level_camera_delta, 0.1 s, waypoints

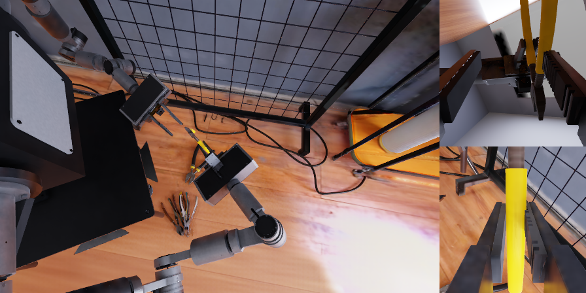R -36 591 239, -48 42 77, 74 -27 61, 11. L -132 598 307, 74 14 -66, 66 -35 66, 42. Camera 991, 2 93 37, 100 -3 0

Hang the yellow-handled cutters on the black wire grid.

R540438577498534518489 L493499506501500501499
